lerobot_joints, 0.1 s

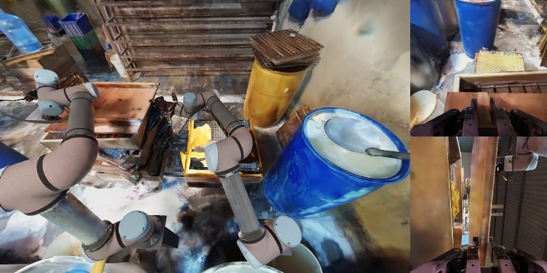R joints 117 -34 34 -13 41 -78, 686 392 1078, 23 96 14, -1 -14 99, 19. L joints 117 -73 74 -108 -60 123, 478 875 1126, 0 56 -83, 100 0 0, 23. Camera -109 -3 1724, 62 4 -78, 4 -100 -2
{"right_j1.pos": 116.9, "right_j2.pos": -33.7, "right_j3.pos": 34.5, "right_j4.pos": -13.4, "right_j5.pos": 40.7, "right_j6.pos": -78.4, "right_grip.pos": 22, "left_j1.pos": 117.2, "left_j2.pos": -73.5, "left_j3.pos": 73.9, "left_j4.pos": -107.6, "left_j5.pos": -60.0, "left_j6.pos": 122.6, "left_grip.pos": 27}

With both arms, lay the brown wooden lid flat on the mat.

{"right_j1.pos": 116.9, "right_j2.pos": -34.1, "right_j3.pos": 34.3, "right_j4.pos": -13.6, "right_j5.pos": 40.5, "right_j6.pos": -78.4, "right_grip.pos": 0, "left_j1.pos": 117.1, "left_j2.pos": -73.5, "left_j3.pos": 73.9, "left_j4.pos": -107.5, "left_j5.pos": -59.8, "left_j6.pos": 122.5, "left_grip.pos": 0}
